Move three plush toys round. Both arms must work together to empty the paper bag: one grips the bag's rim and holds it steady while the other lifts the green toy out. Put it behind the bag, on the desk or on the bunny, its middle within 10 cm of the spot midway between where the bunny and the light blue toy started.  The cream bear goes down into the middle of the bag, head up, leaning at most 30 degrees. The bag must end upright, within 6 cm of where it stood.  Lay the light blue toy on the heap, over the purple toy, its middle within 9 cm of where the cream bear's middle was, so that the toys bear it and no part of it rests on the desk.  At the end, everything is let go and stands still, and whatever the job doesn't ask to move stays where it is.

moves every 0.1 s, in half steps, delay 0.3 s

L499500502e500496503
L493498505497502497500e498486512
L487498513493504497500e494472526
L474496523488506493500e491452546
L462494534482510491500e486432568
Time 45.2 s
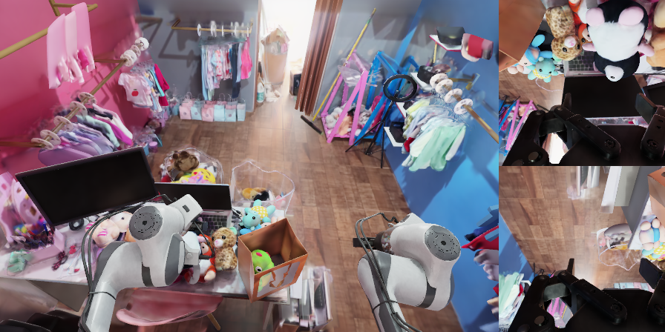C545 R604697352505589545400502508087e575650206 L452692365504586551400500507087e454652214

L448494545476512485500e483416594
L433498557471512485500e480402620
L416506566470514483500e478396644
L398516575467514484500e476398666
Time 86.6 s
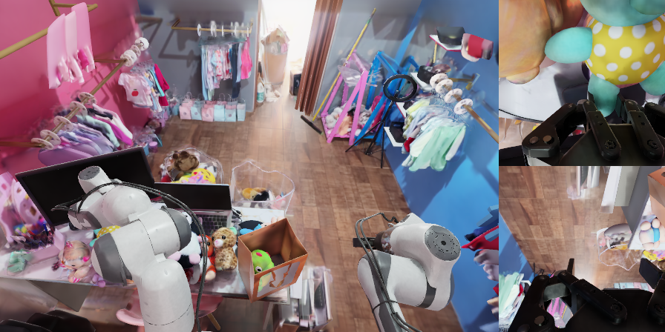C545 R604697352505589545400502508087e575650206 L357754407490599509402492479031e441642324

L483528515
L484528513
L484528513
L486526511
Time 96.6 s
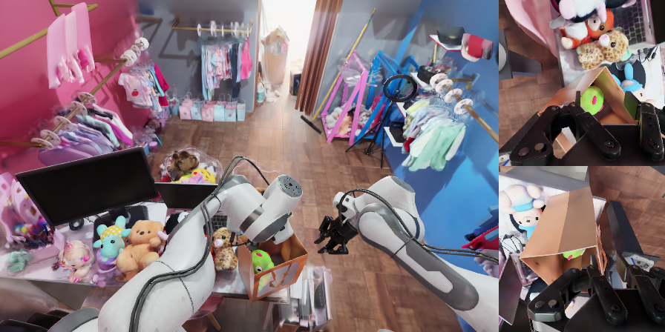C545 R562705353455589492519501402031e624639242 L505704362474596514523492597062e446626260

R482496501495484503500 L537490512493508505500
R484496500495486503500 L532490511493506505500
R486496501495488503500 L530490511493504505500
R486496501497488503500 L530490511493504505500
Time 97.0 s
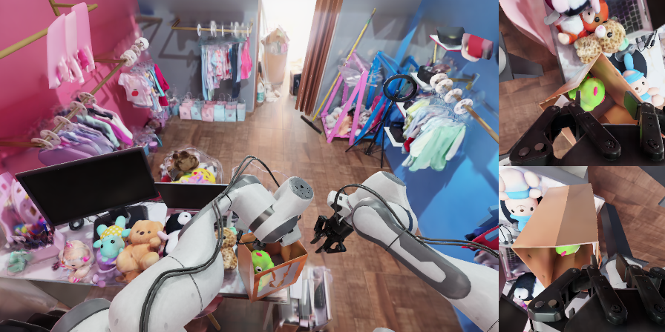C545 R559706353457589486532501405031e624638247 L511704361474595514532494595062e448625263

R486496499497488503500 L530490511493504505500
R486496499496490505500 L528490510493504505500
R488496498496492505500 L521490512495502503500
R490496500495494503500 L516490513495498503500
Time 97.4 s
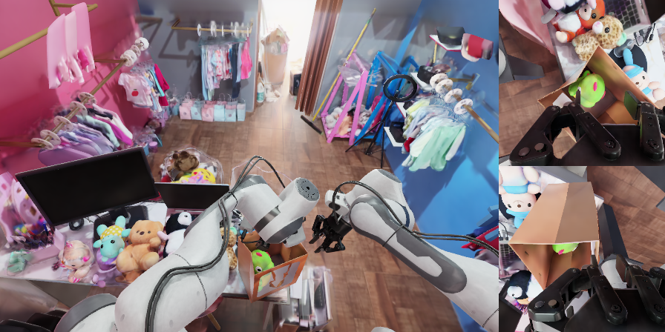C545 R559706353457589485536501407031e624637249 L514704361474595515535495594062e449625264

R490496500495496503500 L513490513495498503500
R490496500 L510490513495496503500
R492498501 L510490513496496502500
R494498501 L510492513496496502500
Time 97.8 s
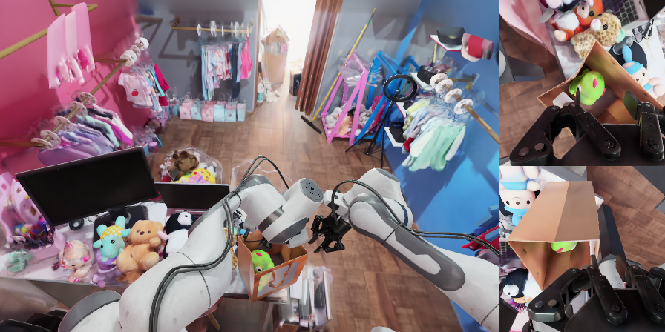C545 R558706353457589483538500408031e624636251 L516704361473595515537496593062e450625266

L510492513
L507494511
L504496508
L500498503
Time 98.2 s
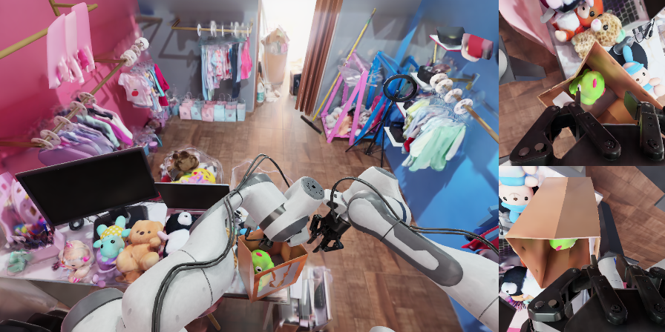C545 R557705353457588481539499408031e623636252 L517703361472595513537498593062e451625267

hold
L497500497
L497500497
hold
